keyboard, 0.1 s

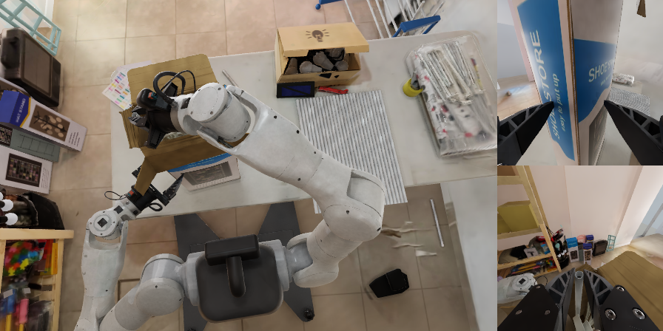R -253 649 267, -84 51 20, 25 3 97, 13. L -249 963 215, 67 18 72, 73 0 -68, 80. Camera 1325, 0 97 23, 100 0 0

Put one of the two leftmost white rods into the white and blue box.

R> f21 w1 k1 l5 x13
